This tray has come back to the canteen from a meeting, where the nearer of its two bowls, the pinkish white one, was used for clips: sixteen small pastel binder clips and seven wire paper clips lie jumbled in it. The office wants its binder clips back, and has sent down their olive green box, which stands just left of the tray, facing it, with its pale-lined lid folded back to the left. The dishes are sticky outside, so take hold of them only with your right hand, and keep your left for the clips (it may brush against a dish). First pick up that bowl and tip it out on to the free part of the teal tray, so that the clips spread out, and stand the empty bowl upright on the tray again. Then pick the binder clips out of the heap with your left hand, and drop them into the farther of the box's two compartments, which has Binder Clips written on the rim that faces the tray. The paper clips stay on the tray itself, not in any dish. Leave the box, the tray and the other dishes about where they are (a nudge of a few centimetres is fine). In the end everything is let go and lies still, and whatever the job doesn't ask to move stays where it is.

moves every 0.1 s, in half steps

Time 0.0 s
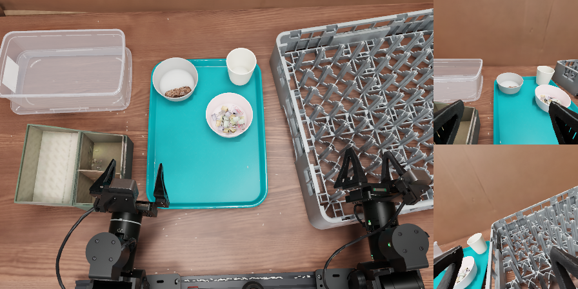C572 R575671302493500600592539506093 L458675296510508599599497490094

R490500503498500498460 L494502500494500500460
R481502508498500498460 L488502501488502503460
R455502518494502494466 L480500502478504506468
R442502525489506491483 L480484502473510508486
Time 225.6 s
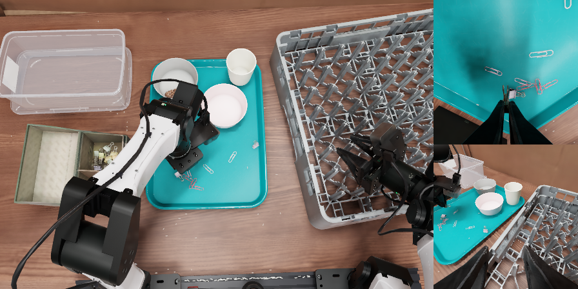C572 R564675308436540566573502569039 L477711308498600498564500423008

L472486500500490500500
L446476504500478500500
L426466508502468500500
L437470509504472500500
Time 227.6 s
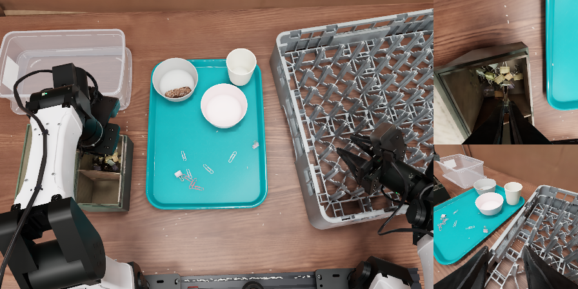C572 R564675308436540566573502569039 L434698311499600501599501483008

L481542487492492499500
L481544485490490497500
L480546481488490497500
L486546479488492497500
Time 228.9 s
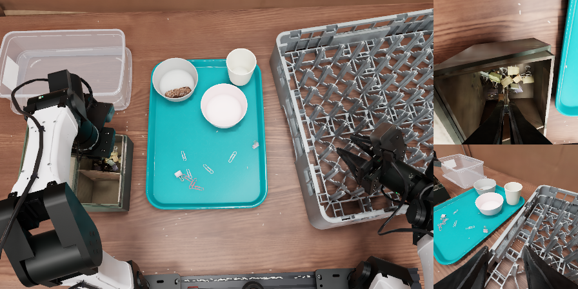C572 R564675308436540566573502569039 L430704309500600497599500489008

hold
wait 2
L500500500500502500527
L500500500500502500527
L500500500500502500514
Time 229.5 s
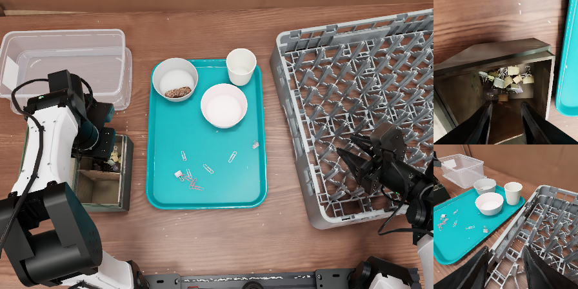C572 R564675308436540566573502569039 L430704309500600497599499489033

hold
hold
hold
L508478497500494500500
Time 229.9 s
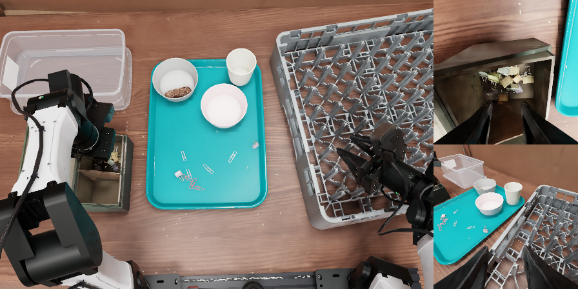C572 R564675308436540566573502569039 L430704309500600496599499489033

L518456497500486500500
L546454496502474502500
L567454507510466503500
L575454510512464505500
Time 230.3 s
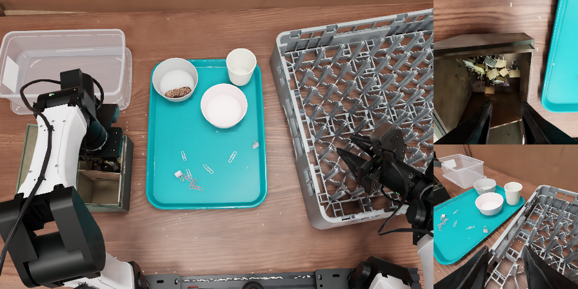C572 R564675308436540566573502569039 L437701307501600494600499499033

L580472496510458503500
L581492485506452502500
L569498484504456502500
L567504491506454502500
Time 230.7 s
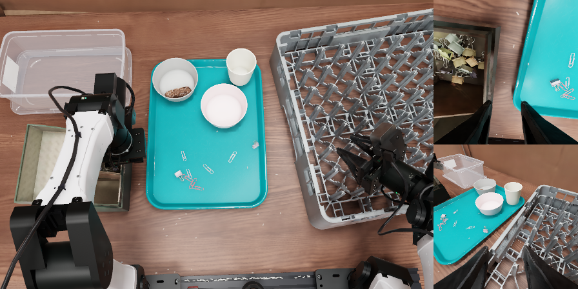C572 R564675308436540566573502569039 L449702305501600493599501517033

L572510492508452501500
L561506491506458502500
L563508491506456502500
L568512493508454501500
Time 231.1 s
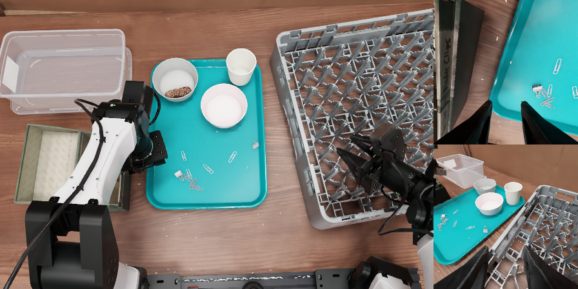C572 R564675308436540566573502569039 L459707303501600494594501535033

L563512491506460502500
L561514489504460502500
L561518491504460502500
L553530490502462502500
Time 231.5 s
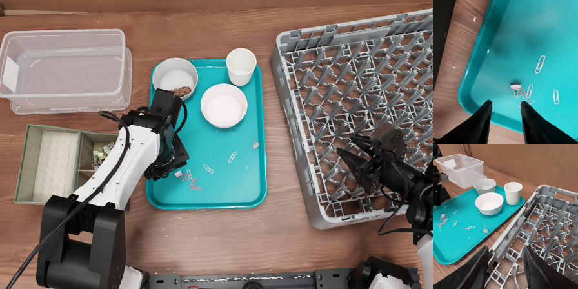C572 R564675308436540566573502569039 L470711302501600497587500550033

L539538489500466502500
L521530490498474502500
L511528491498484502500
L508526497500490502500
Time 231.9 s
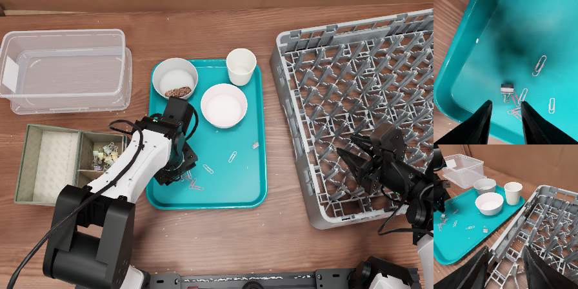C572 R564675308436540566573502569039 L473716301501600497581501559033

L506528496
L506518494
L504514496
L504512498
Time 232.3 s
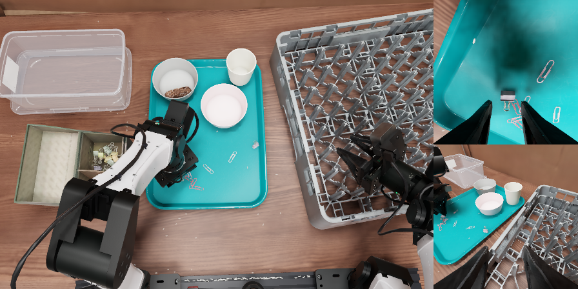C572 R564675308436540566573502569039 L473720301502600497579501561033

L504516498
L502516496
L502516498
L502512498
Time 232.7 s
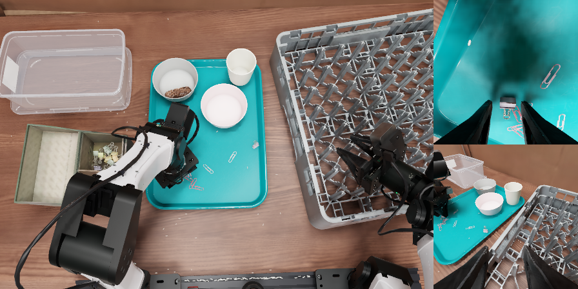C572 R564675308436540566573502569039 L473723301502600497579501561033

L502508498
hold
hold
hold
L502500500500500502495
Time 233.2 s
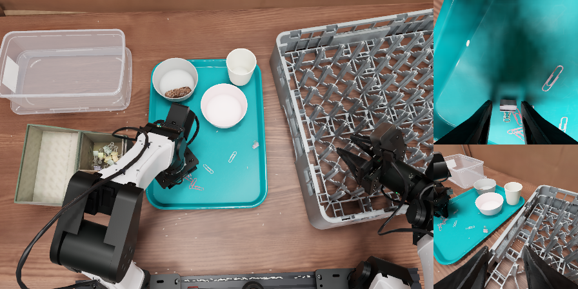C572 R564675308436540566573502569039 L473724301502600497579501561033

L502500500500500500495
L502500500500500500493
L502500498500500502493
L500500498500500502493
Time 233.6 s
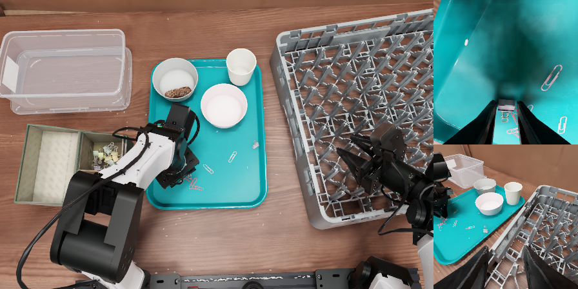C572 R564675308436540566573502569039 L473724301502600497579501561023

L500500500500500502493
L498500500500500500493
L498500500500500500493
L498500500500500502493
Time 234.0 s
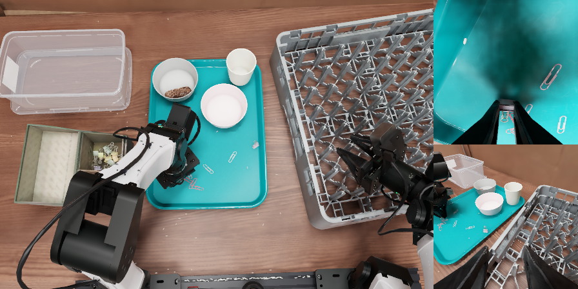C572 R564675308436540566573502569039 L473724301502600497579501561017

L498500500500500500495
L498500500500500500495
L498480504500500500507
L499462508
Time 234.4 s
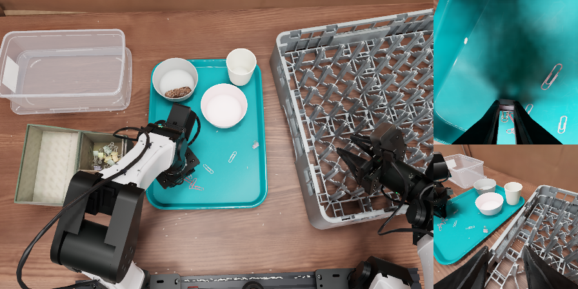C572 R564675308436540566573502569039 L473724299501600495579503561017

L489432515
L483404533510500497500
L450386550518502495500
L414384557520502494500
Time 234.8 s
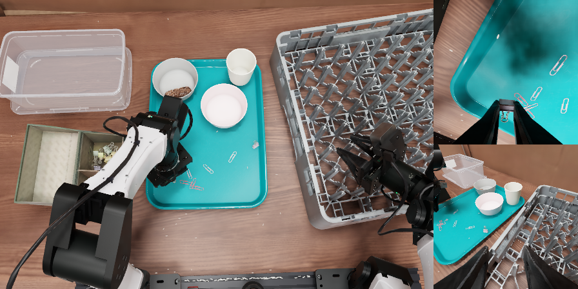C572 R564675308436540566573502569039 L467713299500599490578507563017

L406404552518504495500
L415420545518510497500
L423430540516512497500
L443440535516512499500
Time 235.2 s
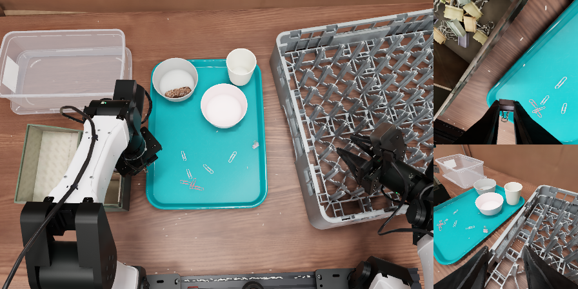C572 R564675308436540566573502569039 L453705302501600491577505564017

L439448537516510499500
L430454532514510499500
L418456535514508499500
L432462531512508499500
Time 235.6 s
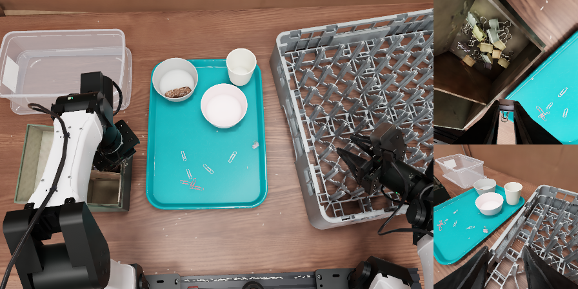C572 R564675308436540566573502569039 L443701305502600494577502564017

L448482526508510499500
L458500521506510500500
L461506519506508500500
L466504521508506499500
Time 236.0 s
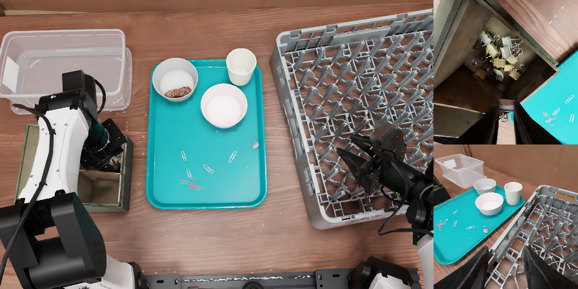C572 R564675308436540566573502569039 L436702306502600494579502562017

L471502518508504501500
L475502516506504500500
L477502512
L477504512
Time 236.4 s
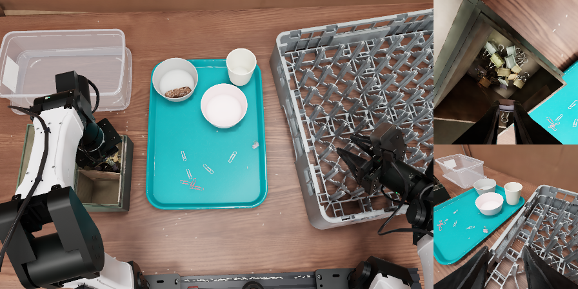C572 R564675308436540566573502569039 L433703307502600495579501561017

L477502514
L479502514
L483498511
L487494511
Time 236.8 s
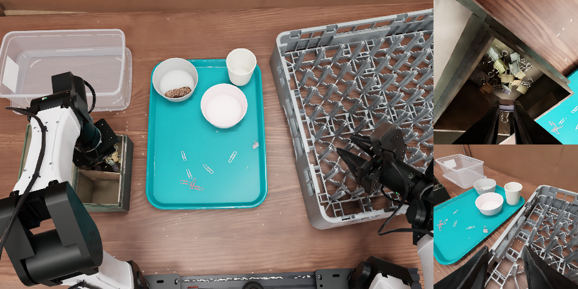C572 R564675308436540566573502569039 L432705307502600495579501561017

L491492511
L491492511
L491492511
L491492511
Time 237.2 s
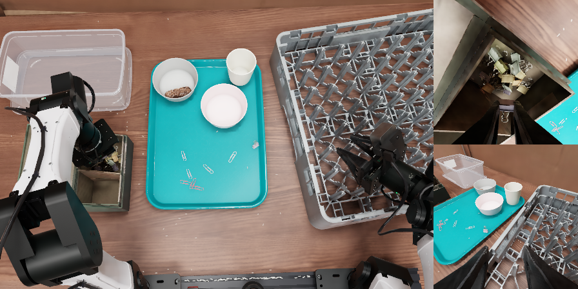C572 R564675308436540566573502569039 L431705307502600495580501560017

L493492511
L495492510
L497494510
L497494510
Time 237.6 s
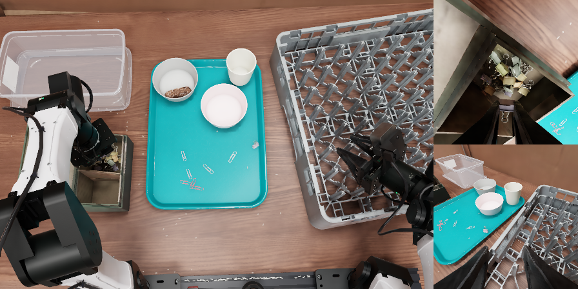C572 R564675308436540566573502569039 L430704308502600496580501560017

L498494506
L500498502
L500498502
hold
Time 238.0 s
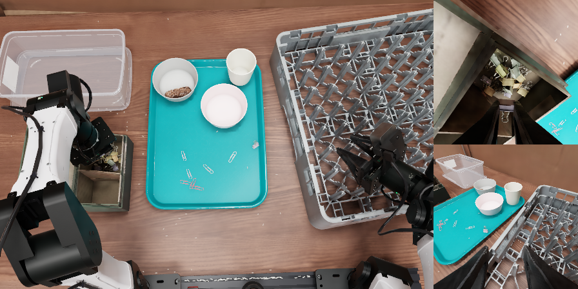C572 R564675308436540566573502569039 L430704308502600497580501560017

L500500500500500500514
L500500500500500500512
L500500498500500500506
hold
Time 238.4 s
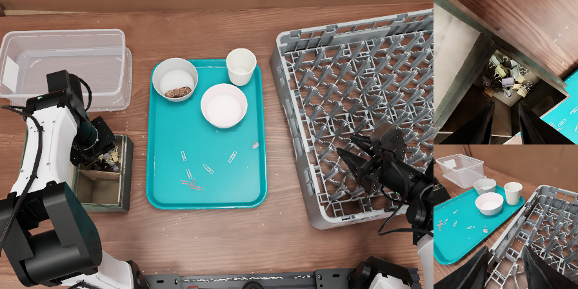C572 R564675308436540566573502569039 L430704309502600497580500560028

hold
hold
L506482500
L512462499
L541458507
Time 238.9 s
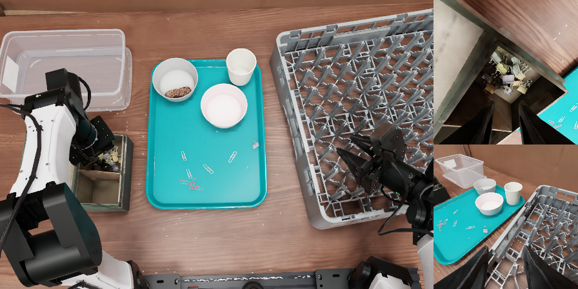C572 R564675308436540566573502569039 L430702308502600496580501560028

L567464513506498500500
L589470513506496500500
L567472507506492500500
L567480505506490500500
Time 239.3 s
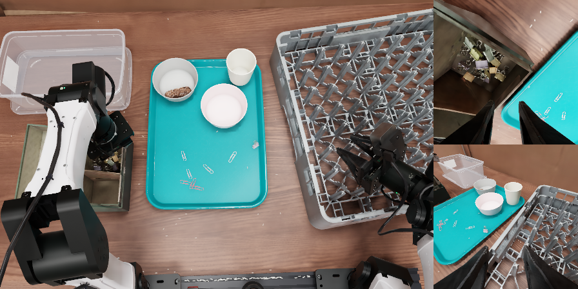C572 R564675308436540566573502569039 L440700310502600496581501558028

L573488506506490500500
L591492505506492498500
L570492500506492498500
L570496498506490498500
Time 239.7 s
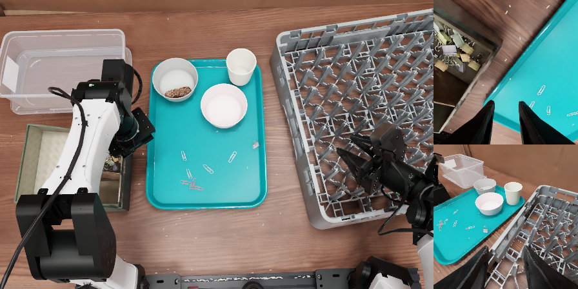C572 R564675308436540566573502569039 L452700313503600498580499560028

L576500496504490498500
L592504495502490498500
L569506490500490498500
L568510493500488498500
